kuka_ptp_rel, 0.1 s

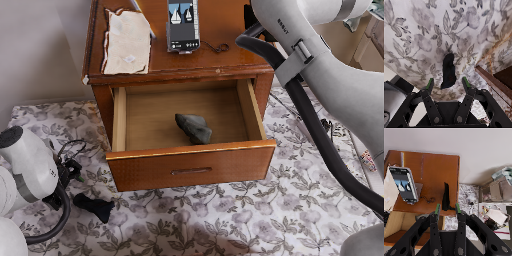R joints 0 -12 12 -90 2 112 2, 582 -173 647, 55 10 -83, 20 -98 2, 47. L joints -5 -13 18 -159 -11 148 -43, 384 368 120, 6 -16 -99, 92 -38 12, 83. Camera -118 15 1123, 60 -1 -80, -2 -100 0

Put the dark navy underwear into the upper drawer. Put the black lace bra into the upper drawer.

R: PTP_REL {A1 -0.07, A2 0.09, A3 0.11, A4 0.17, A5 -0.02, A6 -0.16, A7 0.01}
R: GRIP(45.7)
L: GRIP(83.5)
